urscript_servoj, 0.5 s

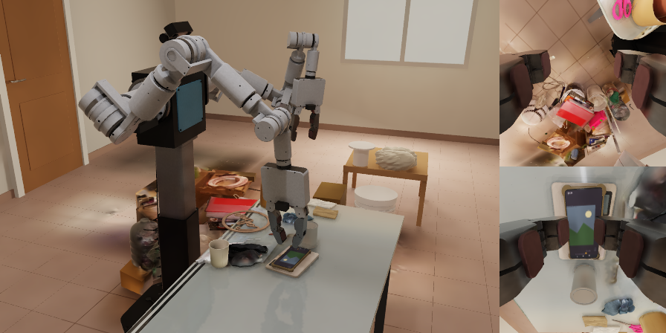R joints -133 -89 -91 86 7 47 95, 577 -276 93, 6 9 -99, -97 23 -4, 46. L joints -150 -73 112 -106 -71 149 -22, 438 444 249, -8 -2 -100, -67 -74 7, 102. Camera 939 -1681 895, -32 88 -34, 94 34 0
servoj([-2.3204, -1.5476, -1.5916, 1.5063, 0.1228, 0.8247, 1.6504]) # right
rq_move(139) # right
servoj([-2.6153, -1.2684, 1.9556, -1.8533, -1.2355, 2.6091, -0.3818]) # left
rq_move(0) # left

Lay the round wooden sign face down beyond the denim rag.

servoj([-2.3166, -1.5484, -1.5924, 1.5014, 0.1231, 0.8333, 1.6512]) # right
rq_move(143) # right
